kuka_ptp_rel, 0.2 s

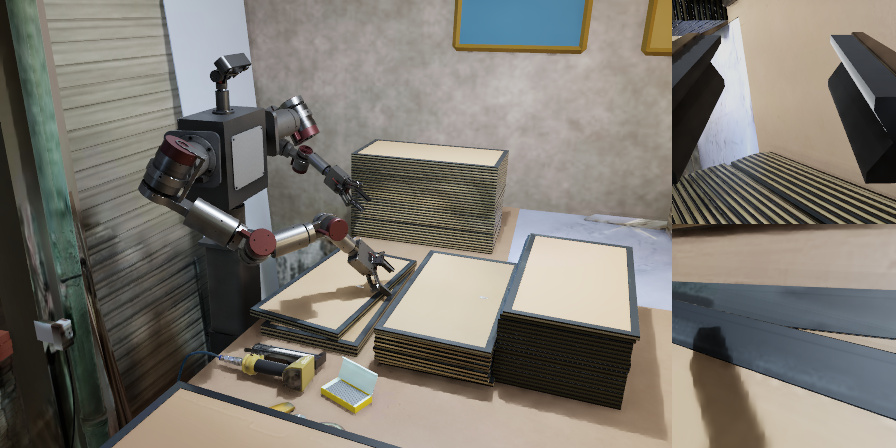R joints 149 -96 -130 -49 29 53 52, 498 68 69, 50 49 -71, 15 -86 -49, 83. L joints 148 93 -104 -122 89 -19 -8, 285 449 203, 83 -29 -47, -46 13 -88, 39. Camera 935 -1678 932, -32 88 -34, 94 34 0

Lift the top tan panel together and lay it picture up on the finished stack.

R: PTP_REL {A1 -2.54, A2 -0.37, A3 2.24, A4 -2.80, A5 -3.00, A6 1.32, A7 -0.18}
L: PTP_REL {A1 -0.32, A2 -0.03, A3 -1.75, A4 1.20, A5 -1.80, A6 -3.27, A7 1.87}
L: GRIP(37.6)
